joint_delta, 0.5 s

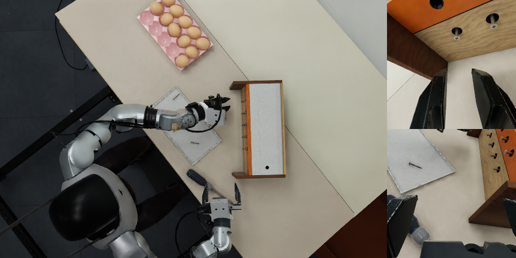R joints -7 -48 -10 -16 23 23 56, 282 -163 113, 50 71 -49, 85 -50 16, 82. L joints -59 25 -47 23 -26 38 13, 450 41 60, 87 -20 -46, -43 -76 -49, 23. Camera 288 -3 1221, 2 3 -100, 83 -56 0

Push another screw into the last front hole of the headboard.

L643539624259398629659501
